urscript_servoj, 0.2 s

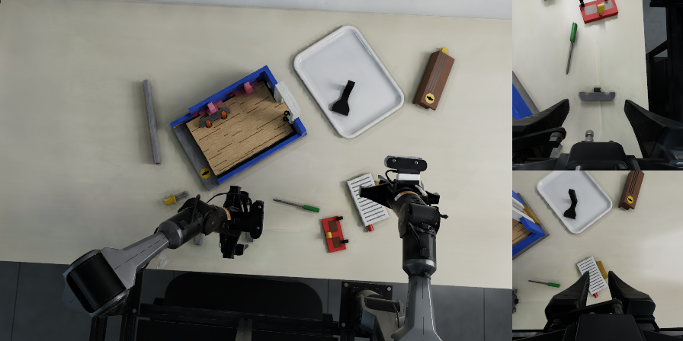R joints -5 74 -46 2 46 -4, 281 -319 156, 40 0 -92, -2 -100 -1, 34. L joints -49 100 -49 -33 32 68, 174 4 55, -1 -39 -92, -100 2 0, 97. Camera 127 -26 1315, 14 1 -99, 7 -100 0
servoj([-0.0794, 1.2877, -0.8100, 0.0360, 0.8007, -0.0771]) # right
rq_move(169) # right
servoj([-0.8592, 1.7368, -0.8539, -0.5820, 0.5609, 1.1867]) # left
rq_move(7) # left

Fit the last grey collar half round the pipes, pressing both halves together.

rq_move(168) # right
servoj([-0.8619, 1.7432, -0.8535, -0.5996, 0.5550, 1.1959]) # left
rq_move(5) # left
